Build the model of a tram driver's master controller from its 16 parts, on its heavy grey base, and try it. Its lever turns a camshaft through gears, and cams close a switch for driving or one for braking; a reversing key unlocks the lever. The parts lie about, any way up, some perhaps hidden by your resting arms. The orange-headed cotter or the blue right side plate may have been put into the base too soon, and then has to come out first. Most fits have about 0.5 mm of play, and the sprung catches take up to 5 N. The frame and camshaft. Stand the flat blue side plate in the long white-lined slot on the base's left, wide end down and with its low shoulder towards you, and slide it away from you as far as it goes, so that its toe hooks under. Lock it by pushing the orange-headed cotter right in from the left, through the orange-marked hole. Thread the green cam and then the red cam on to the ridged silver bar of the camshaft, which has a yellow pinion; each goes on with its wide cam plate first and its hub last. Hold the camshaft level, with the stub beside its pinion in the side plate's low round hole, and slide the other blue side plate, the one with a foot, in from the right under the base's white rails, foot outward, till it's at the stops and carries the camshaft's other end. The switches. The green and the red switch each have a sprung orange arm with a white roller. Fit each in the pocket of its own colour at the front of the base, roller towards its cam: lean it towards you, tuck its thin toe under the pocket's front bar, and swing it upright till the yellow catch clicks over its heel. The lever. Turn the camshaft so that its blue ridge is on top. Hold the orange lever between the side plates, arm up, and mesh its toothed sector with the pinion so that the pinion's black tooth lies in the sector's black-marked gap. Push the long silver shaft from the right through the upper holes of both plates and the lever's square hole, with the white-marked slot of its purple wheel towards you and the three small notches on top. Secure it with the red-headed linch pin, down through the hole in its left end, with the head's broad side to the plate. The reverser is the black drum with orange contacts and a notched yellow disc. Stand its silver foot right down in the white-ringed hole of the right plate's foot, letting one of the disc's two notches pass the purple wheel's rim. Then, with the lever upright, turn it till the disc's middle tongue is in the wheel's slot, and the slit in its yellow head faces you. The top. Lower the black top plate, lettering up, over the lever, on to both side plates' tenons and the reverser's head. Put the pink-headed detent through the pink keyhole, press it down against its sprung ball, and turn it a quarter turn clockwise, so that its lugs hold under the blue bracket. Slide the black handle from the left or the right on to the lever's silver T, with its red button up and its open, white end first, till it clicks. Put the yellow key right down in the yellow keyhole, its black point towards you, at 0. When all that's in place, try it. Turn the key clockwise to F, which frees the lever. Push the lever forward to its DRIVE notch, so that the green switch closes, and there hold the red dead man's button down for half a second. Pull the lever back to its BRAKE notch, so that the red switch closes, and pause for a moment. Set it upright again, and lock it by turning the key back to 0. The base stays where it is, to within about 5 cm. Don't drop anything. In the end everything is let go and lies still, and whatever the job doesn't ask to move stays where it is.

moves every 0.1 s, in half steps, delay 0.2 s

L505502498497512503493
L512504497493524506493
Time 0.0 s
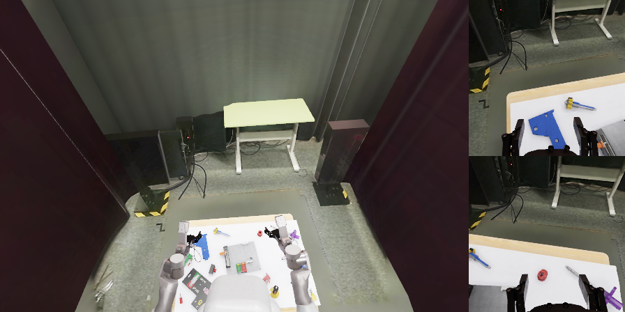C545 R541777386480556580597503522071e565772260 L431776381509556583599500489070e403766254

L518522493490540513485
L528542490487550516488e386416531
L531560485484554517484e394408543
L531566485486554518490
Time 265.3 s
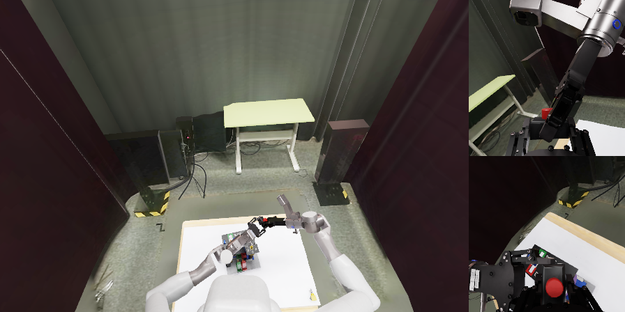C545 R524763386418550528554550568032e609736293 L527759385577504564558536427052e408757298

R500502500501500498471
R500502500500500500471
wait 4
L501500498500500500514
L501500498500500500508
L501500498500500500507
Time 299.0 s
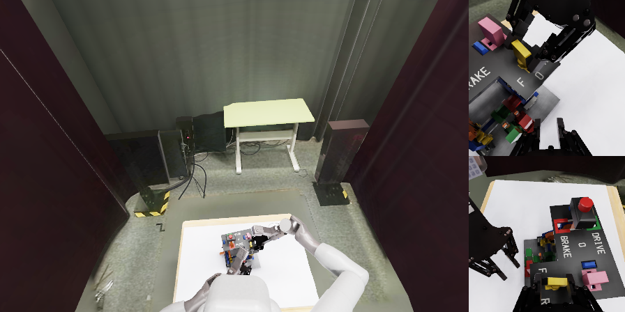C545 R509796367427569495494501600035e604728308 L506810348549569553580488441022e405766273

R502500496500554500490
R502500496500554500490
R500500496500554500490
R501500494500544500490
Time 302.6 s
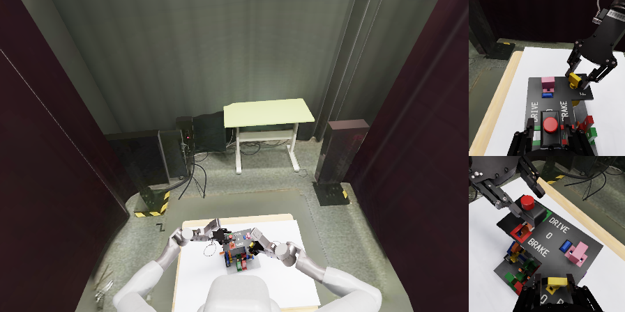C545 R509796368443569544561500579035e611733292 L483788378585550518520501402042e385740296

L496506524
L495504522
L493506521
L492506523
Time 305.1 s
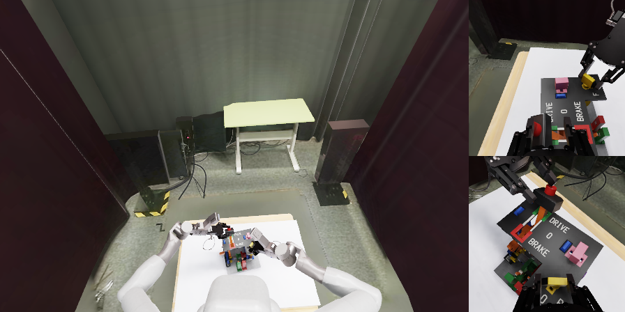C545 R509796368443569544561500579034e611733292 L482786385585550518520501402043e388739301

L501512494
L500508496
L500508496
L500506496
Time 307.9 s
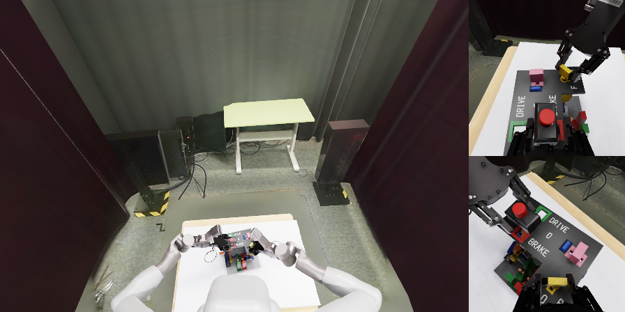C545 R509796368443569544561501579034e611733292 L484793371584551518521500402043e384741292

L506498487
L505498489
L505498489
L504498491
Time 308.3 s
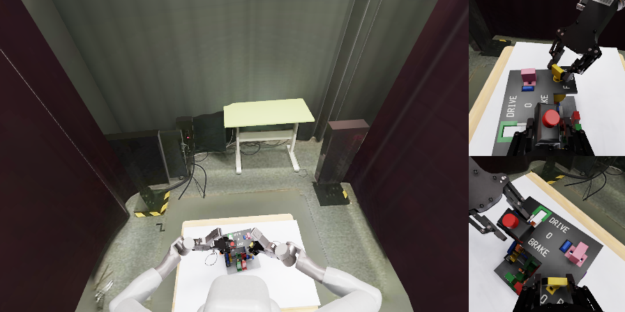C545 R509796368443569544561501579034e611733292 L485794368584551518520500402043e382741291

L503496497
L501492503
L502490505
L502490505
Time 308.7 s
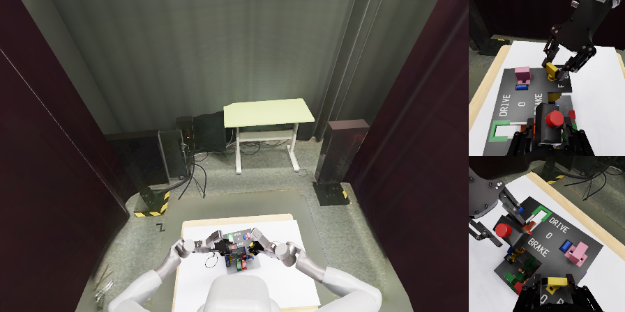C545 R509796368443569544561501579034e611733292 L486795365584551517520499402043e382741289

L502490505
L502492505
L499492506
L500494504
L500496504
L499496502
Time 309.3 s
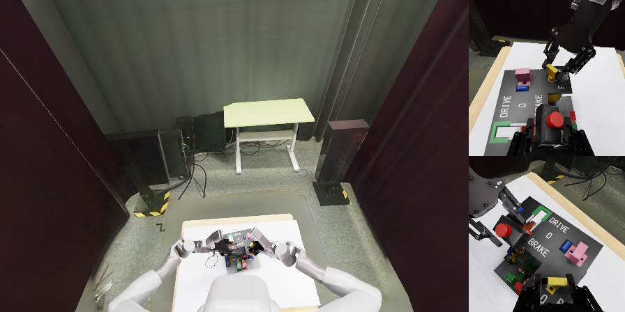C545 R509796368443569544561501579034e611733292 L486794366585550518520500402043e382741289

hold
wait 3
L497496516
L495494531
L493492541
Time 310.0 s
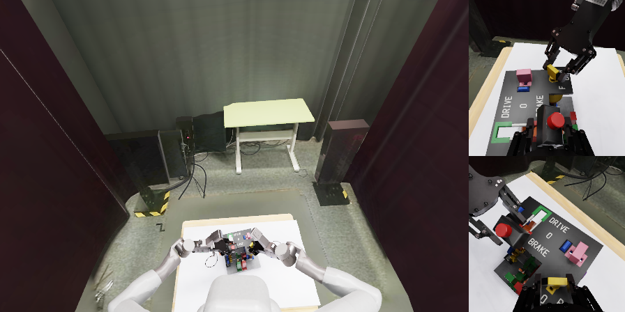C545 R509796368443569544561501579034e611733292 L486794366585550518520500402043e382741290

L493492536
L492494529
L491498525
L493500521
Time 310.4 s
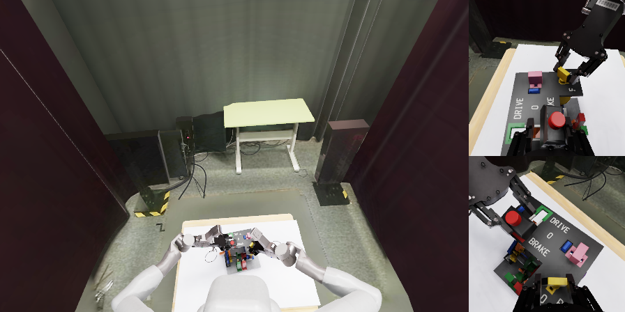C545 R509796368443569544561500579034e611733292 L485792372585550517520500402043e384741293

L496500518
L497500512
L497500512
L496500514
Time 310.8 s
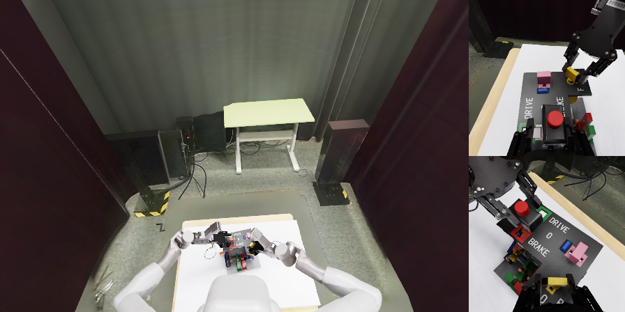C545 R509796368443569544561500579034e611733292 L484792376585550518520500402043e385741295

L496500518
L497500512
L498500506
hold
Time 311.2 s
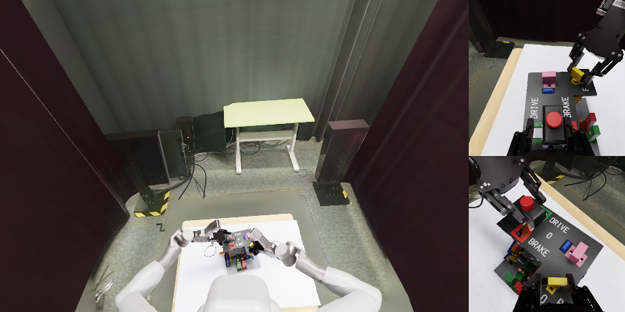C545 R509796368443569544561501579034e611733292 L483792378585550518521500402043e386741296

hold
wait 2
R500500500500488500490
R501500498500476500490
R503500499501464498490
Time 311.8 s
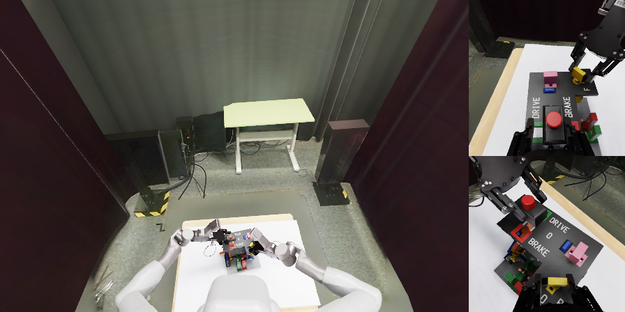C545 R509796368442569543560501580034e611733293 L483792379585550518520500402043e386741297

R503502499501456498490
R503502499500452500490
R503502499500452500490
R502502501498452499490
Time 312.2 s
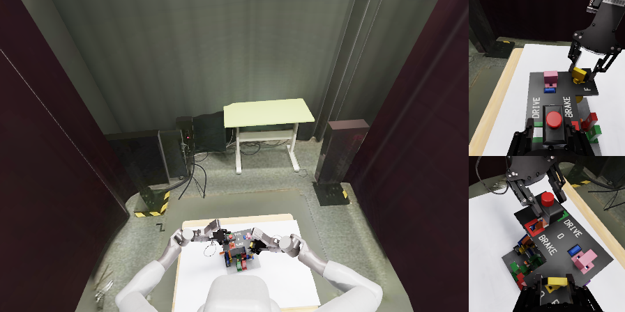C545 R509796367433569526536500593034e611730296 L483792379585550518520500402043e386741297

R500500500498452499490
R500500500500450500490
R502502501500450500490
R499502502500460500490
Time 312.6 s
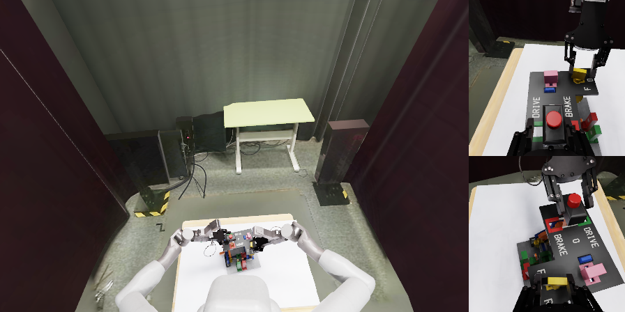C545 R510795367427569501501500600034e606729304 L483792379585550518520500402043e386741297

R499502502499468497490
R499502502501490498490
R497500501500508500490
R501500498500508500490
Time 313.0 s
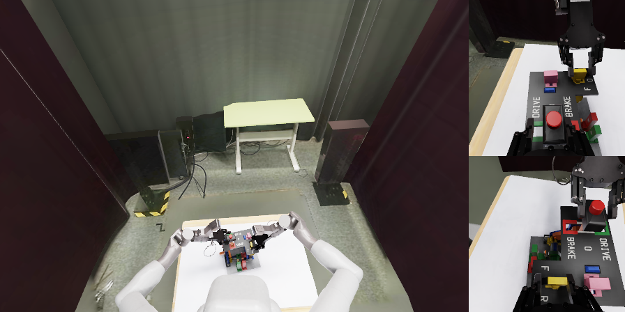C545 R510796367430569483476500597034e599730312 L483792379585550518520500402043e386741297

hold
hold
hold
R500500500500500500514
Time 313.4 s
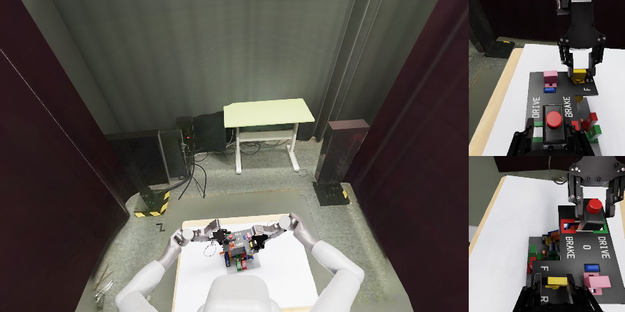C545 R510796367429569485479500598034e600730312 L483792379585550518520500402043e386741297

R500500500500500500511
R500500500500500500510
hold
hold
hold
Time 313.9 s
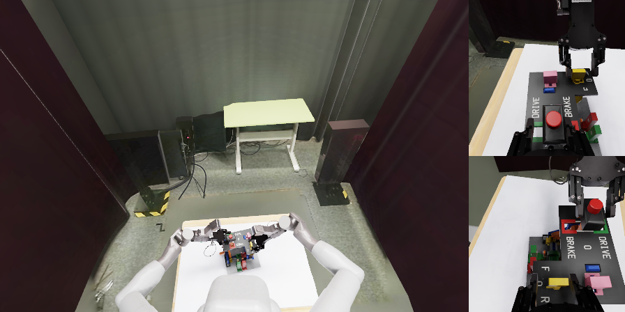C545 R510796367429569485479500598044e600729311 L483792379585550518520500402043e386740297

R514486504 L503488493
R527472507 L504476486
R540458513 L502456490
R544452515 L500444496
R546452515 L494428499
R546452515 L488420497
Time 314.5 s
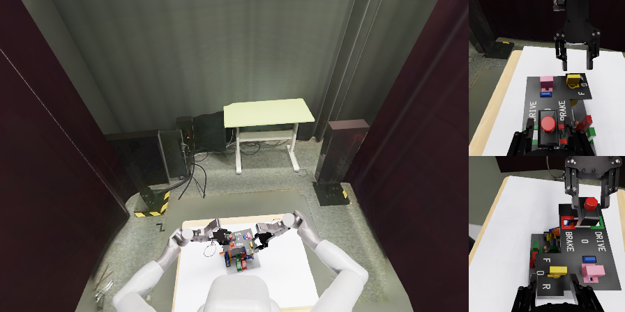C545 R516791367430569484479501598045e603727310 L483786377585550518520500402043e384739296

R536462513e517466496 L476438496
R524472510e513468501 L470462494
R518482508 L470482494
R515486506 L476484494
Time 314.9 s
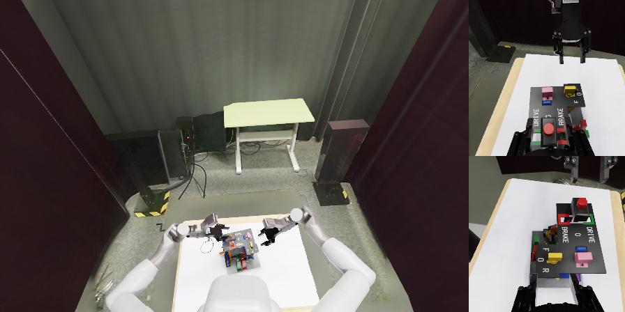C545 R523783369429569484479501598045e606722309 L480773376585550518520501402043e381734295

R509490504 L482488496
R506494502 L488500497
R503496503 L492508499
R501496503e502480505 L491514496
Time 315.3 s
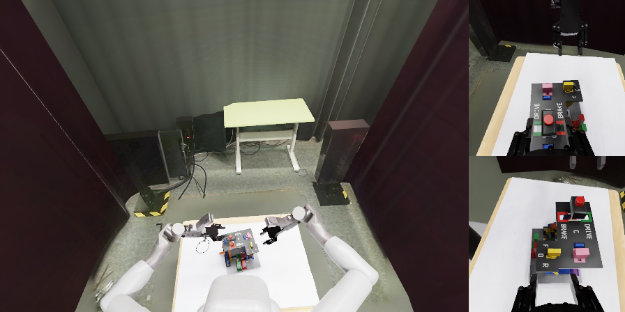C545 R526781370430569485479501598045e607720309 L476770376585550518520501402043e378732292

R499496502e501478507 L489518495
R503498503 L490520493
L493516495
L495510496
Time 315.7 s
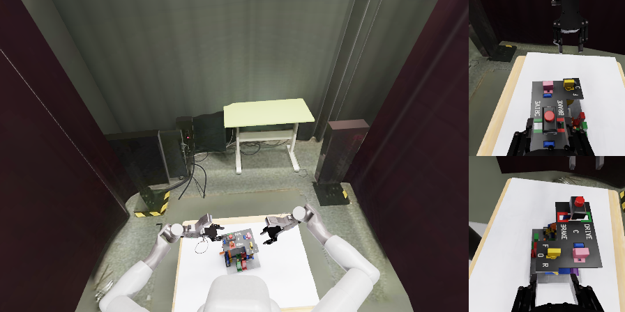C545 R526780370429569485479500598045e607717309 L475772376585550518520501402043e378732292

L499506497
L499506497
L499506497
L500506496
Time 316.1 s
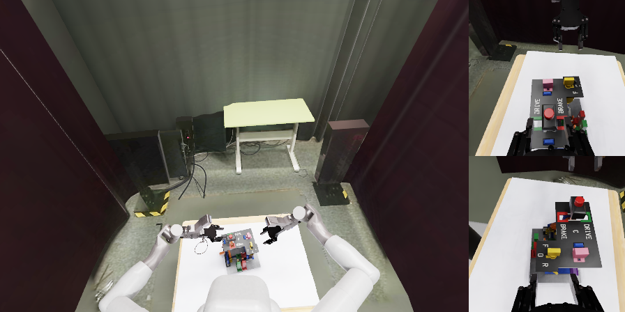C545 R526780370430569485479500598045e607717309 L474773375585550518521501402043e377732291

L499504497
hold
hold
hold
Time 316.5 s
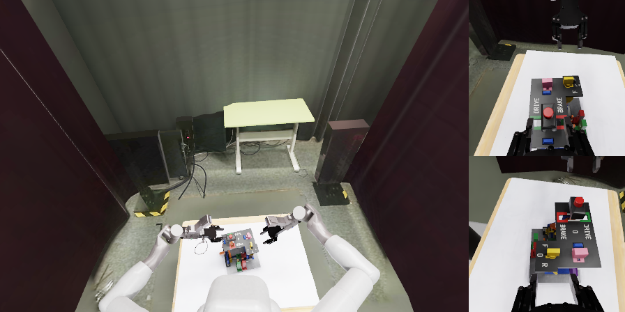C545 R526780370429569485479500598045e607717309 L474773375585550518520500402043e377732291

hold
hold
hold
hold
